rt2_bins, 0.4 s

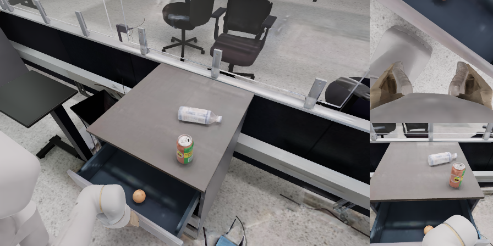R 208 -69 -117, 3 -2 -100, 56 -83 3, 84. Camera 127 -383 735, 57 33 -75, 50 -87 0

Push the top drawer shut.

0 151 127 121 127 123 129 133
